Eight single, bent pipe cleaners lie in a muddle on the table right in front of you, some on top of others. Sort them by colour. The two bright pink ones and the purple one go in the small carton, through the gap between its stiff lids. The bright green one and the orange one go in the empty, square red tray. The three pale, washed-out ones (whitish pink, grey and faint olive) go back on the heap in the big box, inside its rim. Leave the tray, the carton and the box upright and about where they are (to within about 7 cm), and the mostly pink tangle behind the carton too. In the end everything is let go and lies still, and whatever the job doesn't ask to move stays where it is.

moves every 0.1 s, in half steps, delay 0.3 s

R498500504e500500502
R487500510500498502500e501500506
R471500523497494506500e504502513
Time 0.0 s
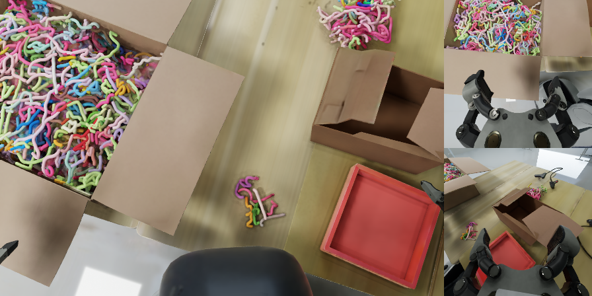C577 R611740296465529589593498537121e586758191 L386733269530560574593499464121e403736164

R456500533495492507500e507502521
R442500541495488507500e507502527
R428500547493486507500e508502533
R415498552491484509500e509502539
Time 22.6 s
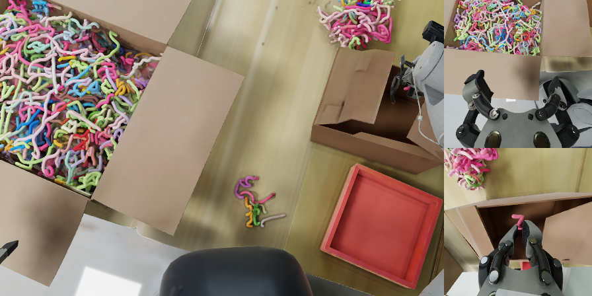C577 R609775351511595528589503454008e610702257 L386733269530560574593499464121e403736164

R466550516507496521493
R477544505504498517493
R485544504504502517493
R485552508507502523493
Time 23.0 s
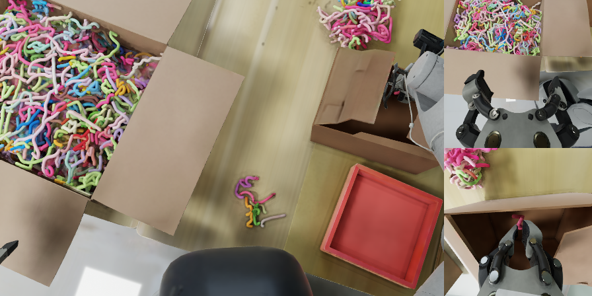C577 R606785353503595530589511456008e608708257 L386733269530560574593499464121e403736164

R489564511505502521493
R492564519504500515493
R492538513501500508518
R494514503498502502518
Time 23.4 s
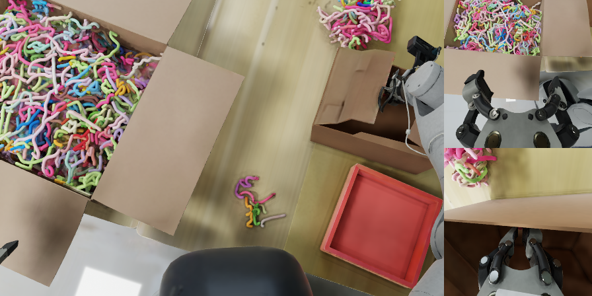C577 R603795355490593535586525456008e605713258 L386733269530560574593499464121e403736164

R498500502500500502514
hold
hold
R498496502
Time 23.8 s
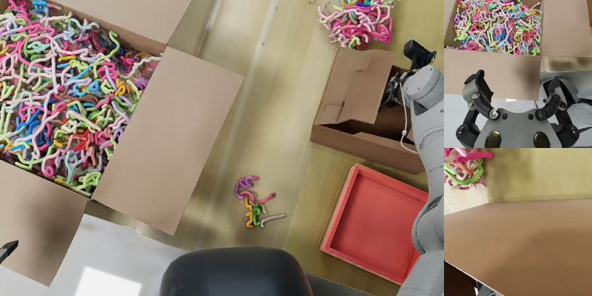C577 R602800356487593535586528456024e600716261 L386733269530560574593499464121e403736164

R498498502
R501474490499502494500
R507450479497502490500
R516436482496498481482
R522436489493496475482
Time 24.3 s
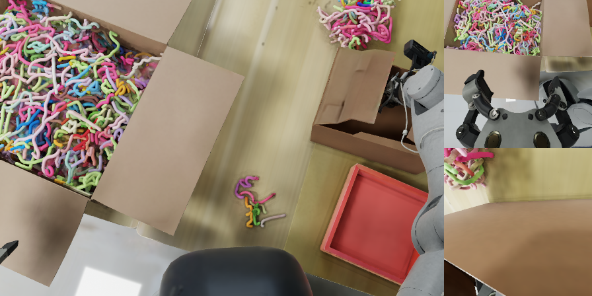C577 R601798355489593534585527455025e601715260 L386733269530560574593499464121e403736164

R525432491491498473490
R536430488491502473500
R525416493496502483500
R508402501
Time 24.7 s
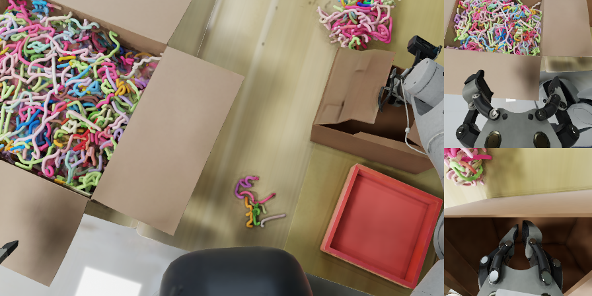C577 R605786352504596529589510455005e607708257 L386733269530560574593499464121e403736164

R505396505
R505396505
R505436505
R503476504
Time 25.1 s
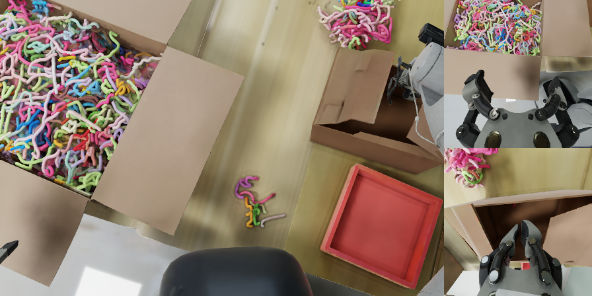C577 R608768350511596526589503454004e610701257 L386733269530560574593499464121e403736164

R504502499
R504502499
R504502499
hold
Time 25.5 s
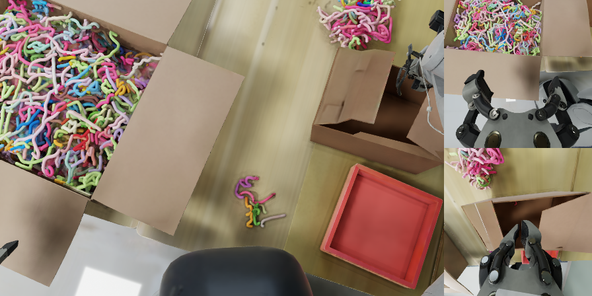C577 R609760351511596527589503454004e611696256 L386733269530560574593499464121e403736164

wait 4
R480482479502486500524
R459464461506470501524
R449464453510466499514
R452476452510470499500
R464486463506478499500
R462490463506478499500
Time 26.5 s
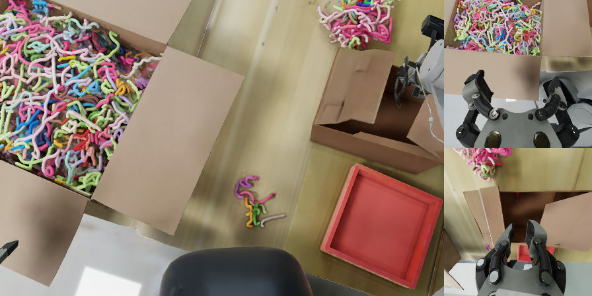C577 R602756345507595532595504469027e616696250 L386733269530560574593499464121e403736164

R453490456506472499500
R461492461504476499500
R460494463506478497500
R451494456508474497500
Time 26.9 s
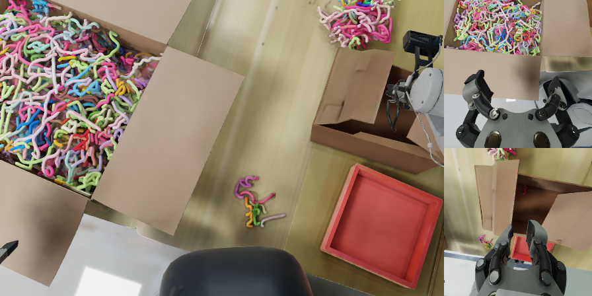C577 R593754336501593536599504487027e622695242 L386733269530560574593499464121e403736164

R459498461504478497500
R463500461502478496500
R451498454505472495500
R459498459504476497500
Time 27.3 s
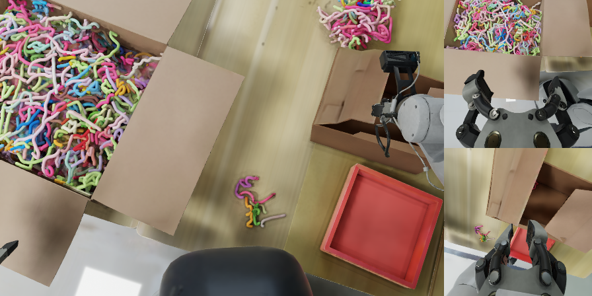C577 R585753328497591540600502503027e625696235 L386733269530560574593499464121e403736164

R459500459503476494500
R453500454503474492500
R457500460503478494500
R459498461503478494500
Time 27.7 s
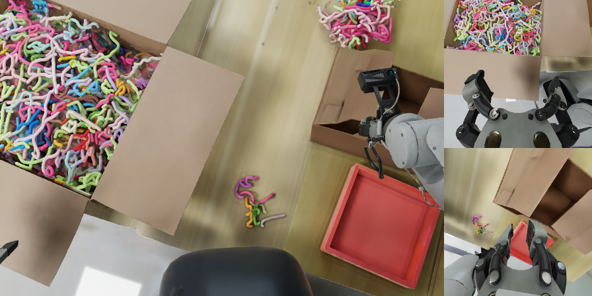C577 R577753320493591542598497521027e627696231 L386733269530560574593499464121e403736164

R451498454501472492500
R459500461501476494500
R459502461501478494500
R453504454501474492500e500488504
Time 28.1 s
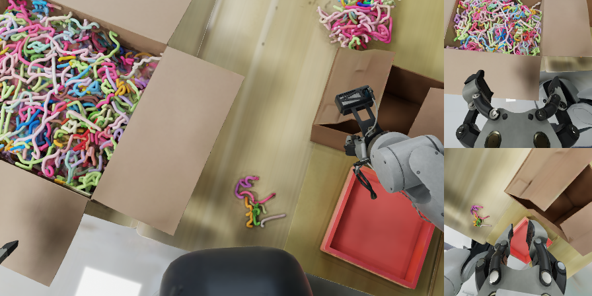C577 R567753311490590541592492539027e628695229 L386733269530560574593499464121e403736164

R457502460499476492500e497486508
R458504463499476492500
R451510458499472490500
R459512461499478492500
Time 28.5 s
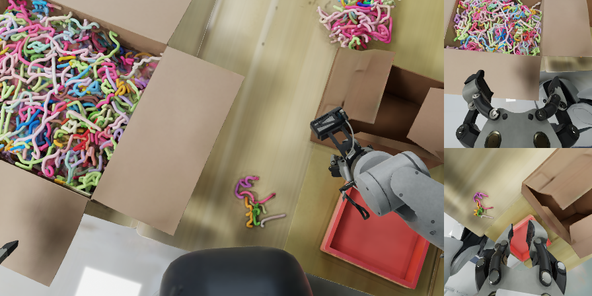C577 R560754302488591539584488553027e628694230 L386733269530560574593499464121e403736164

R456518462497476492500
R453526456493472489500
R461522461495478493500
R462528463495476493500
